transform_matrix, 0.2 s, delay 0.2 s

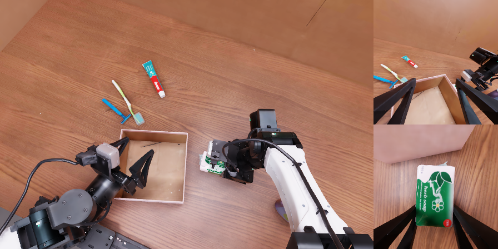R 312 -54 45, -15 37 -91, 97 21 -7, 53. L 236 160 190, 96 -17 -20, -11 -95 28, 73. Camera 152 -3 760, 31 13 -94, 39 -92 0
right matrix: -0.165 0.975 -0.149 0.312 0.903 0.210 0.375 -0.054 0.397 -0.073 -0.915 0.045; gripper: 0.053
left matrix: 0.237 -0.114 0.965 0.236 0.246 -0.954 -0.173 0.160 0.940 0.279 -0.197 0.190; gripper: 0.073

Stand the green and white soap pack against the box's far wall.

right matrix: 0.172 0.982 -0.074 0.291 0.650 -0.056 0.758 -0.029 0.740 -0.179 -0.649 0.126; gripper: 0.047
left matrix: 0.348 0.041 0.937 0.236 0.715 -0.658 -0.237 0.062 0.606 0.752 -0.259 0.199; gripper: 0.051
